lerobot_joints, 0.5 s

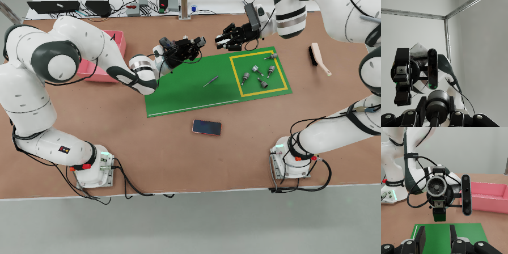R joints 18 1 0 -131 83 109 -129, 438 -133 341, -13 94 -30, 99 14 1, 34. L joints -23 29 -18 -125 -139 84 78, 424 -46 366, 14 -83 54, -8 53 84, 32. Camera -174 26 1018, 31 -2 -95, -4 -100 1
{"right_j1.pos": 18.3, "right_j2.pos": 0.8, "right_j3.pos": 0.3, "right_j4.pos": -130.6, "right_j5.pos": 83.2, "right_j6.pos": 109.3, "right_j7.pos": -128.8, "right_grip.pos": 39, "left_j1.pos": -23.4, "left_j2.pos": 29.5, "left_j3.pos": -18.5, "left_j4.pos": -124.8, "left_j5.pos": -139.3, "left_j6.pos": 84.0, "left_j7.pos": 77.8, "left_grip.pos": 36}

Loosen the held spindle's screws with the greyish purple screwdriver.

{"right_j1.pos": 15.4, "right_j2.pos": 13.5, "right_j3.pos": -1.9, "right_j4.pos": -123.0, "right_j5.pos": 74.3, "right_j6.pos": 102.2, "right_j7.pos": -135.7, "right_grip.pos": 39, "left_j1.pos": -23.4, "left_j2.pos": 29.5, "left_j3.pos": -18.5, "left_j4.pos": -124.8, "left_j5.pos": -139.3, "left_j6.pos": 84.0, "left_j7.pos": 77.8, "left_grip.pos": 0}
